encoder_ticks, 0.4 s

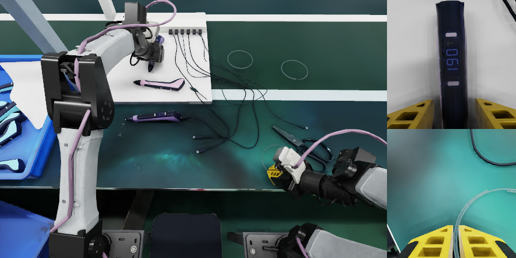R joints -37 82 22 -30 -46 -92, 194 -227 13, 42 59 -70, 82 -57 1, 5. L joints -6 149 127 -30 3 3, 638 160 38, 61 -11 -79, -17 -99 1, 36. Camera 53 -3 563, 45 1 -89, 1 -100 0
1631,2985,2293,1704,1523,1001,5,1981,3738,3490,1706,2079,2082,36

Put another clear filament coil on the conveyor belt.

1631,2950,2302,1650,1537,1003,0,1982,3737,3491,1706,2080,2083,37
